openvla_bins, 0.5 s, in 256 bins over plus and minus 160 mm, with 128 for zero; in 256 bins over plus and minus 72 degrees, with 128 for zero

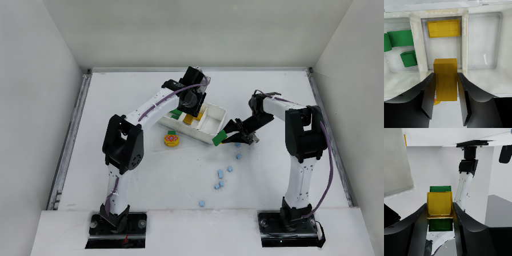R 122 38 973, -80 54 28, 36 79 -49, 31. L -1 -67 1028, 23 5 97, 89 38 -23, 31. Camera 969, 0 -52 -86

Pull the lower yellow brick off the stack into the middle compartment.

128 128 128 128 128 128 0 128 146 157 128 128 128 0
